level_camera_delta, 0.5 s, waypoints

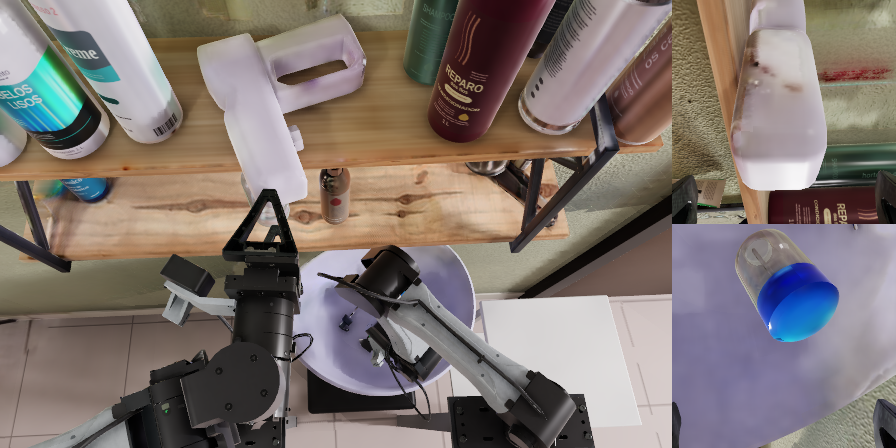R 184 1105 207, 22 81 54, -44 -41 80, 97. L -66 463 193, 2 1 100, 3 -100 0, 90. Camera 783, 0 93 38, 100 0 0

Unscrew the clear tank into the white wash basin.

R490477502502499502501 L497500495499499500501
